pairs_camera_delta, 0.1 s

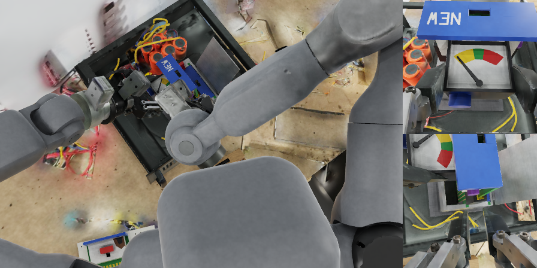R -12 -68 1151, 1 -24 97, 76 -63 -17, 19. L -84 -106 1169, 64 -28 71, 59 77 -23, 60. Camera 1293, 0 -28 -96

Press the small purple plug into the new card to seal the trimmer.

R: position x=+3 y=+2 z=+0 rotation rx=-0.2 ry=+0.3 rz=+0.2 grip=-1 | L: position x=+0 y=+0 z=+0 grip=-41
